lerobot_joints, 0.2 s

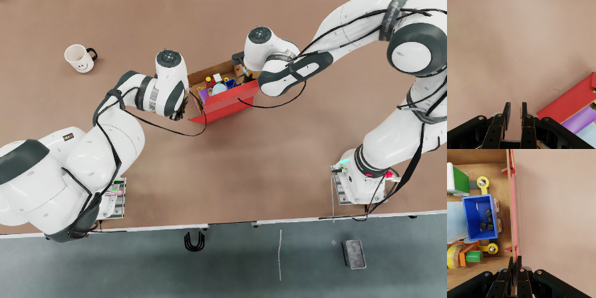R joints 15 18 35 -133 -17 146 46, 326 -119 81, -1 0 -100, 31 -95 0, 6. L joints 26 -41 -88 -145 -52 125 -92, 228 170 127, -1 6 -100, 94 -35 -3, 20. Camera -255 16 1139, 31 0 -95, -6 -100 -1
{"right_j1.pos": 15.0, "right_j2.pos": 18.1, "right_j3.pos": 34.7, "right_j4.pos": -132.6, "right_j5.pos": -17.4, "right_j6.pos": 146.2, "right_j7.pos": 46.1, "right_grip.pos": 7, "left_j1.pos": 25.8, "left_j2.pos": -41.1, "left_j3.pos": -88.0, "left_j4.pos": -144.9, "left_j5.pos": -51.5, "left_j6.pos": 125.1, "left_j7.pos": -92.2, "left_grip.pos": 23}

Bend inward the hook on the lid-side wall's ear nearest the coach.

{"right_j1.pos": 14.8, "right_j2.pos": 18.1, "right_j3.pos": 34.9, "right_j4.pos": -132.9, "right_j5.pos": -16.9, "right_j6.pos": 146.6, "right_j7.pos": 46.0, "right_grip.pos": 0, "left_j1.pos": 26.8, "left_j2.pos": -39.9, "left_j3.pos": -89.3, "left_j4.pos": -144.3, "left_j5.pos": -54.8, "left_j6.pos": 127.6, "left_j7.pos": -92.2, "left_grip.pos": 22}
